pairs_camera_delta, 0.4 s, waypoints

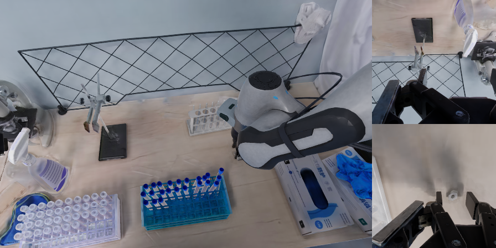R 173 92 791, 1 55 84, 10 83 -55, 38. L -336 39 373, -7 6 100, -99 12 -7, 88. Camera 735, 0 -55 -84

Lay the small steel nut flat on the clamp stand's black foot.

R: position x=+0 y=+11 z=+16 rotation rx=-0.1 ry=+0.0 rz=+0.2 grip=-1
